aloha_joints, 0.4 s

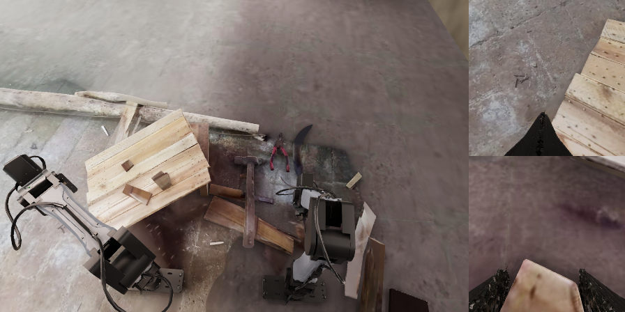R joints -5 94 40 -31 39 84, 232 -358 14, -1 -63 -77, -100 1 0, 56. L joints 57 74 74 -58 1 2, 175 499 230, 31 44 -84, 82 -58 0, 0. Camera -144 -28 977, 55 2 -83, 6 -100 2
[1.003, 1.284, 1.298, -1.012, 0.021, 0.031, 0.00, -0.090, 1.641, 0.691, -0.547, 0.680, 1.462, 0.59]

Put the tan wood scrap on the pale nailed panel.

[1.003, 1.284, 1.298, -1.012, 0.021, 0.031, 0.00, -0.028, 1.456, 0.915, -0.956, 0.604, 1.346, 0.17]
